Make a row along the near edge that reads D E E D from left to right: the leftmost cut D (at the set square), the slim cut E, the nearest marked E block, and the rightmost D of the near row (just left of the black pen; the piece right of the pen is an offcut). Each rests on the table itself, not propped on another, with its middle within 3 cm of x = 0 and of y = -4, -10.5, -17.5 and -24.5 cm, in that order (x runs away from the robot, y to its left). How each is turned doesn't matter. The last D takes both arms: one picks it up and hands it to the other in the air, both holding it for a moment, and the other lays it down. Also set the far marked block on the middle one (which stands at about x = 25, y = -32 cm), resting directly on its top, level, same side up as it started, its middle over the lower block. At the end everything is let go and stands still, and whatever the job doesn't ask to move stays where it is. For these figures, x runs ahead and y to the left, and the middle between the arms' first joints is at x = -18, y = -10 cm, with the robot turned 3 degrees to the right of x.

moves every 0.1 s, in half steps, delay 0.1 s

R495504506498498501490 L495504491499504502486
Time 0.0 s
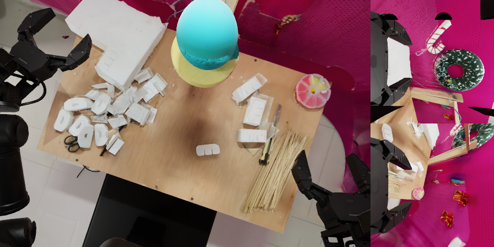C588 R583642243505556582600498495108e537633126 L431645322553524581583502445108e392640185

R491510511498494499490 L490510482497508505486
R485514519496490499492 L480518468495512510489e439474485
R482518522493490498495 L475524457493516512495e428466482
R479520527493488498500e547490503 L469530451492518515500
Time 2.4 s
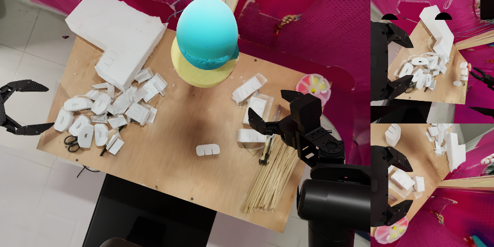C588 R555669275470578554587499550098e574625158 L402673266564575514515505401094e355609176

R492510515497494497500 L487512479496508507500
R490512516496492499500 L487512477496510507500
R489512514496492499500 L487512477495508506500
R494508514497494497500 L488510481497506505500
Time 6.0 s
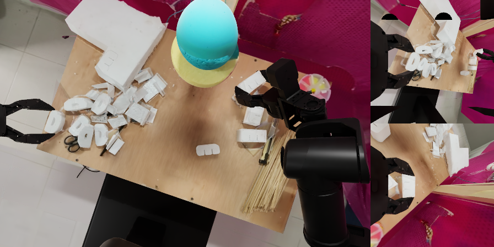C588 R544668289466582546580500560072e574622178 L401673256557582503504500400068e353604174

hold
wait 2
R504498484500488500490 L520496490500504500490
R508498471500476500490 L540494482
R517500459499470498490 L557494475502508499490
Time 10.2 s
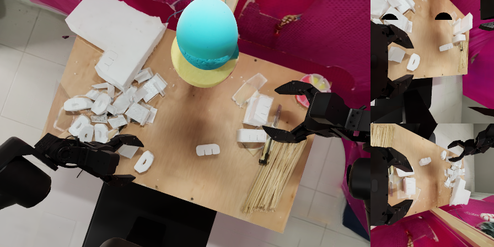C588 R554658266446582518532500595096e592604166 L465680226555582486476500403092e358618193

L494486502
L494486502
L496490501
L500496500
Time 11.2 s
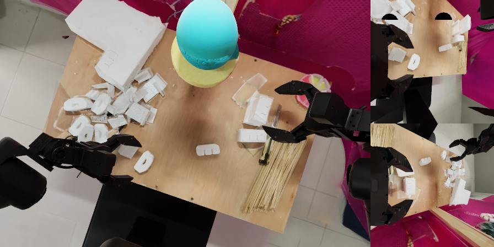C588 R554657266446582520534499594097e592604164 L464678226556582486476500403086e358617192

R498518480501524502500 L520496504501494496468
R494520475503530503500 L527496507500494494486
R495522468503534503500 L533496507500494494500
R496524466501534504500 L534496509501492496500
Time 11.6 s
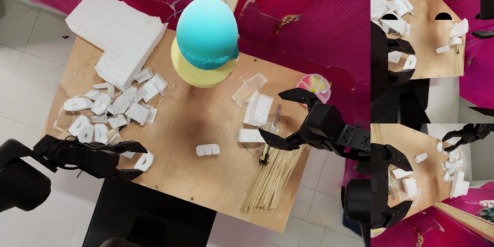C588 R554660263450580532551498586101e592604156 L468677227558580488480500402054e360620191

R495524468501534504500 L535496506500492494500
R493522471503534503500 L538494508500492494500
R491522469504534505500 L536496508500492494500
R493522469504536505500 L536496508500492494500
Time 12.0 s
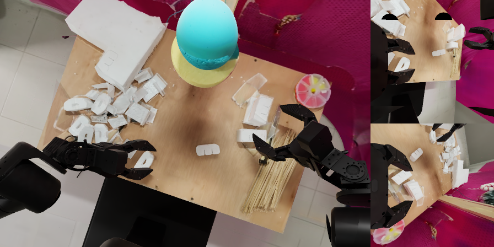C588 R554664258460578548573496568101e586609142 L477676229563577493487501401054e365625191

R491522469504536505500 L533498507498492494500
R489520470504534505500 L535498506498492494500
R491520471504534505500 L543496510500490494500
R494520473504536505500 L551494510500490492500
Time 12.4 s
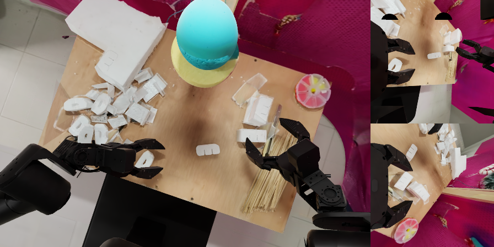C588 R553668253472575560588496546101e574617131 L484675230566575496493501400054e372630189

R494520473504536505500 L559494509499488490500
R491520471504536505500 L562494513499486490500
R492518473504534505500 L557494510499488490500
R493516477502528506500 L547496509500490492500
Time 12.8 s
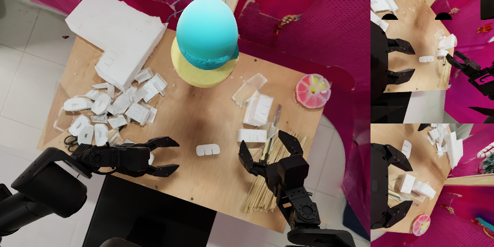C588 R553671248487572568598497522101e559624123 L496673233572570502502501400054e380635187

R492516481501522504500 L537498506500492494500
R495510489501512502500 L522498504
R493508490501510502500 L518500503499496496500
R498506492502512501500 L519500507499496496500
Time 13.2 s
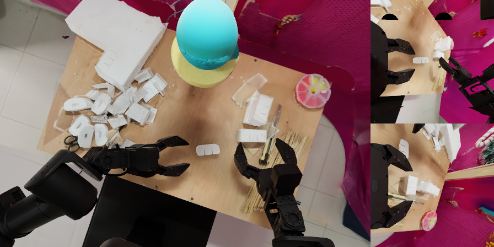C588 R553673245494572569599498510101e549626119 L502673234574567506507501400053e385638186

R493508492501510502500 L520500504499496498500
R495506491501508502500 L518498503501496498500
R496506493501508502500 L515498502
R496506493501508502500 L513500502499496498500
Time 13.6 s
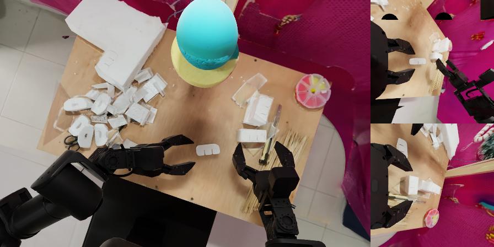C588 R552674244498571570600499504101e544626117 L505672234575565507509501400053e388639185

R496504495502508501500 L514500504
R496504495502508499500 L511500503499498498500
R496506495e500496494 L507500502
R495502497e510496497
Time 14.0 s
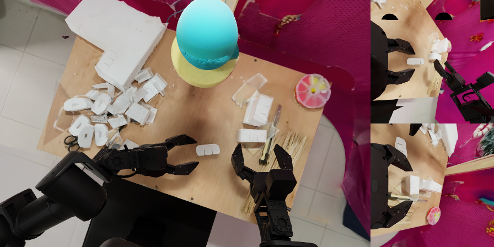C588 R552674243501571571600499499101e541626116 L507672235576565508511500401053e390639184

hold
hold
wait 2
R500508506 L511510503
R500516515 L522520504
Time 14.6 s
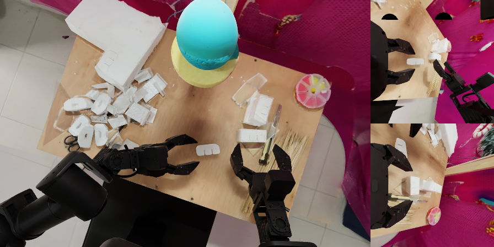C588 R552675243501571571600500499101e542626116 L508673235576565509511500401053e391640184

R498522521 L530528503
R499524525 L537532504
R497522526 L539534503
R499520523 L537534504
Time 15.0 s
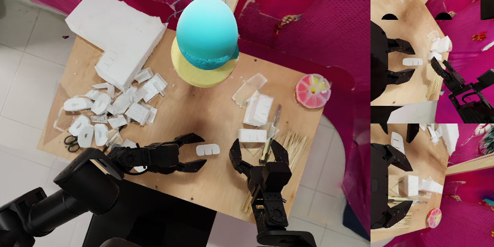C588 R551679247501571571600500499101e543628119 L514678236576565509511500401053e395641186

R498518521e516508520 L530528503e513506523
R499516519e518506518 L526522503e507504525
R500510513 L513514502
R498504507 L506506500
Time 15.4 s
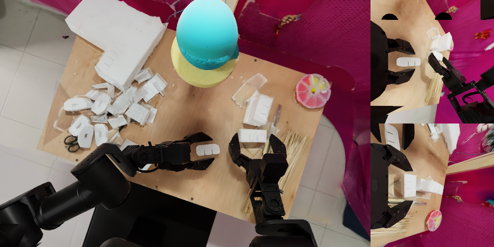C588 R552682251501571571600499499101e545629123 L520684236576565508511500401053e399643189

R497502503499500502461 L502500499500500500461
R498500501499500502461 L500498500500498500461
R501500502500500500465 L500498500500500500470e490498516
R500500500500500500480 L500498500499500498487e487498520
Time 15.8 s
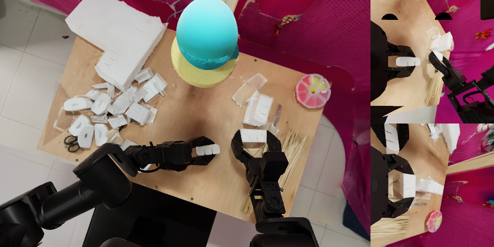C588 R551683251501571570600500499078e545630123 L521684236576565509511500401028e399643189

R498500501500500500488 L499498504502500499487
R498500501500500500488 L500498500500500500487
R498468501500500500488e509500503 L500466500
R498438501e510504512 L499436502
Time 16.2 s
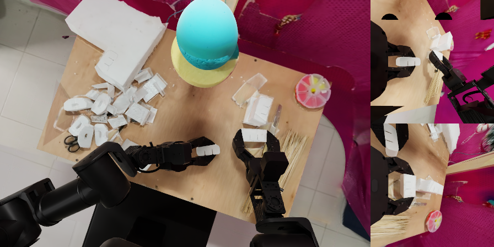C588 R551682251501571570600501499074e545630124 L520683236576565508512499401028e398643191

R504448507 L505448503
R504480507 L504480501
Le495500510
Le495500510
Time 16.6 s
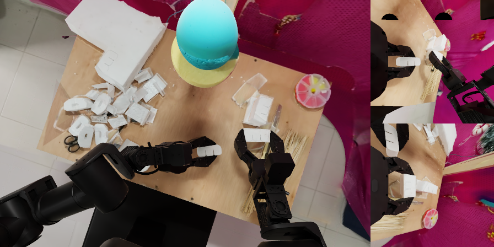C588 R551675251501571571600500499074e546630125 L521676236576564509512499401028e399643193

hold
hold
hold
L483496493502506499490
L468494484500510500490
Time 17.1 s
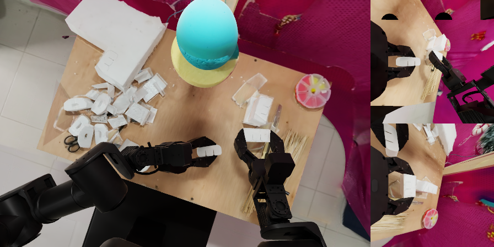C588 R551675251501571571600500499074e546630125 L520676236576564508511500401028e397642194

L451494477500514500490
L444490475500516500490
L440492474501516502490
L442490473500516500490
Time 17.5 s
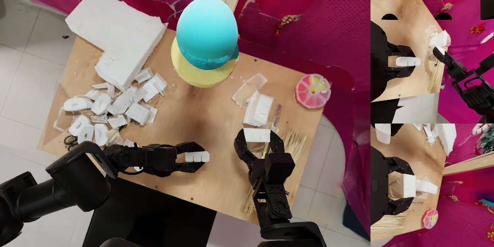C588 R551675251501571571600500499074e546630125 L510674231576564500500500400028e387639195

L441490472500516500490
L442492473500516500490
L442492473500518500490
L440494474500516500490
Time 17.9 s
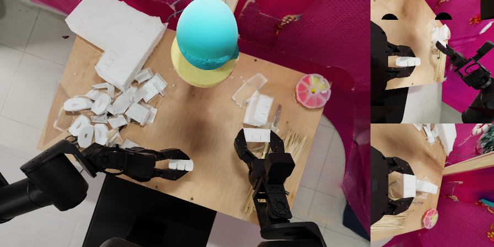C588 R551675251501571571600500499074e546630125 L499672225576564490487500401028e374632196

L445510477500514500490
L451530477501514502490
L469548488499508502490
L486552496
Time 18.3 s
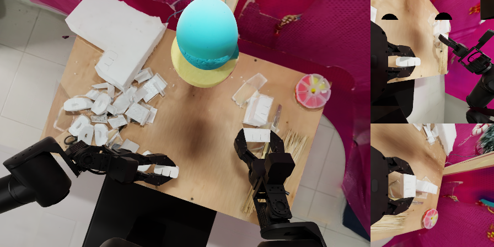C588 R551675251501571571600500499074e546630125 L489675220575564483477501403028e365625196

L493546498
L497536497
L499518498500500500514
L499506498500500500514
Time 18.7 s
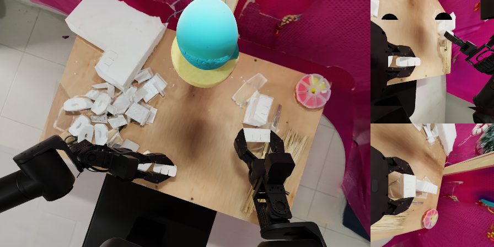C588 R551675251501571571600500499074e546630125 L488683220574564482476500403030e365625195

L500500500500500500512
L500500500500500500505
L490482503
L482462503
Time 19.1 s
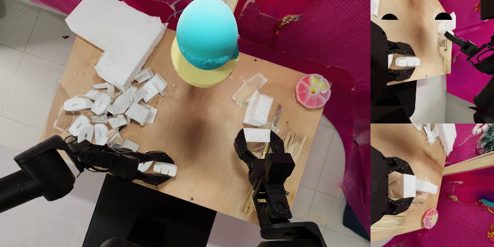C588 R551675251501571571600500499074e546630125 L488682220574564482476500403041e364625195

L473442506
L469430507
L479456506
L493486504
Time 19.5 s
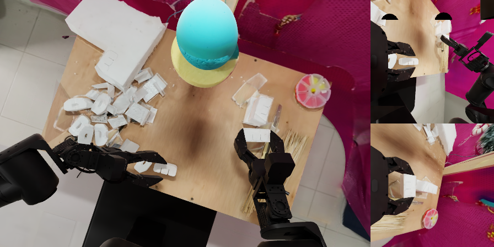C588 R551675251501571571600500499074e546630125 L483672221575564482476500403041e360620196

hold
hold
hold
R489498491500494500490 L494502502501498502540
R476496484500486500490 L489502503501498504540
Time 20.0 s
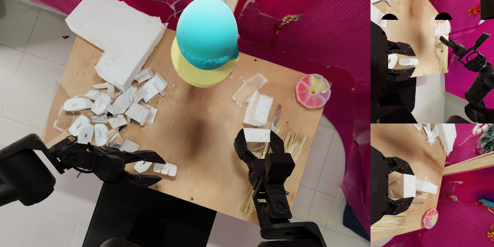C588 R551675251500571570600500500074e548629124 L482671222574565482477500403050e359619196

R461496474500478500490 L485502506501498504540
R450494467500472500490 L484502509501498504525
R444496460500470500490 L479504508500498506514
R446496460499470498490 L476504509500498508506
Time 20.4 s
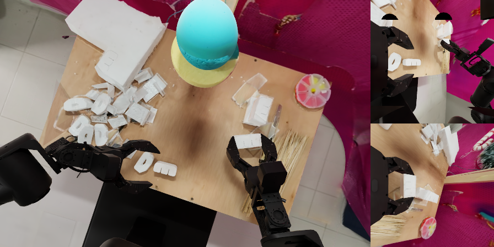C588 R541673245487570570598501518074e554623118 L478672223572567484478500402092e357617196

R446498458499470498490 L472502512500496508500
R445496462500470500490 L472502512500496506500
R444498460498470501490 L472504512502496506500
R444496460499468498490 L470504513502496508500
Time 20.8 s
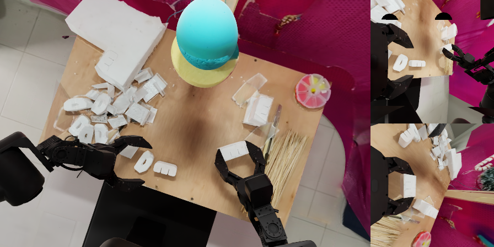C588 R531673238473571565592500538074e562614114 L473672226569571486481499402093e355614196

R444494460499468498490 L470504513500496508500
R442496459498470501490 L472504512500498508500
R442494461500470500490 L472504512500498508500
R444496460500470500490 L472502512502496508500
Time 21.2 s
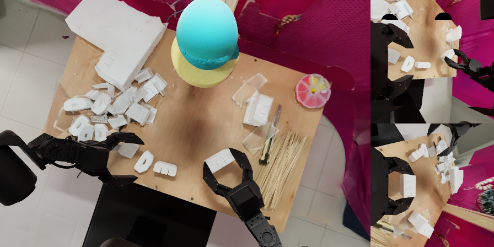C588 R520672231460571558582500557074e570607113 L467673229565575488483499401093e353611195

R444496460498468501490 L470502513502496508500
R444494460498468501490 L470504513500496508500
R443494463502470499490 L470504513500496508500
R443494463502470499490 L472504511502496508500
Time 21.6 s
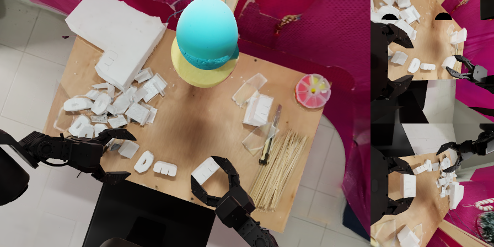C588 R509671223449571548568500573074e577603116 L461674232561579491486499401093e351608195

R450514465499472502490 L472504511500498508500
R458530473501476502490 L470504513500498508500
R478546484499488498490 L471504515502496508500
R489546491 L470504513500496508500
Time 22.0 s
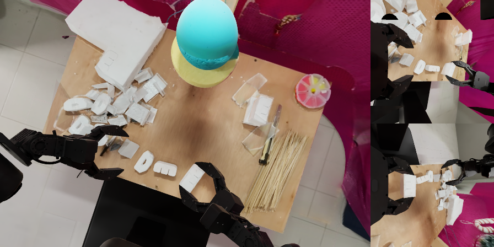C588 R501675218442571540557500582074e580602120 L456675234557582492488499401093e350606195

R495536497 L469504514500496508500
R498530499 L467504516503496510500
R498514501501498502525 L459506516502496512500
R498504499501498502525 L452506521502494512500
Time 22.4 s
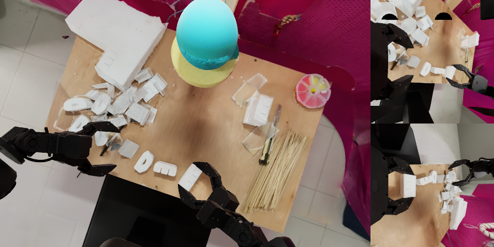C588 R500682217442571539556500583076e579604121 L449676237552585494492499400093e349604194

R498498501500500500521 L449506524502492514500
R500498500500500500510 L449508524502492514500
R503480497 L451506523502494514500
R508468493 L454506520502496512500
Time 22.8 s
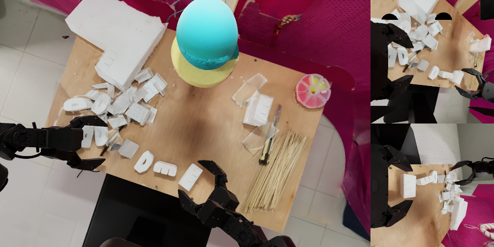C588 R501682217441571539556500583099e580604121 L439677241543590498497499400093e347601193

R508472493 L467506516500496508500
R508478491 L476504511500496506500
R508476491 L479504508502498506500
R508478493 L483504507502498506500
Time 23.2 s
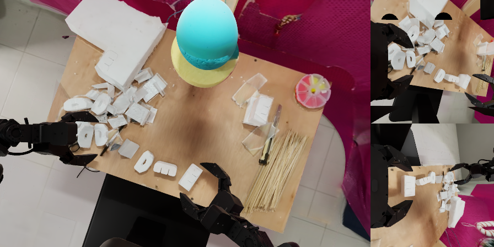C588 R502676216441570540556500583100e582600120 L433678244538592499499500400093e347599193

R507482494 L487502504
R505486494 L489502505
R503486495 L489502505501500504500
R503486497 L487502506
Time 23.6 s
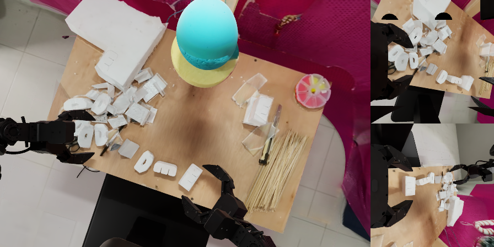C588 R504673215441571540556500583100e583596119 L430678246535594500500500400093e346599193

R503486497 L491502505501498502500
R503488495 L493502504
R501494496 L494502502
R499498496 L496502501
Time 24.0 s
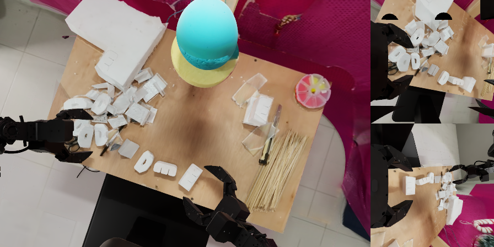C588 R504671215441571540556500583100e583595118 L429678246535594501501500400093e346598193

Le498496507
Le498496509
hold
hold
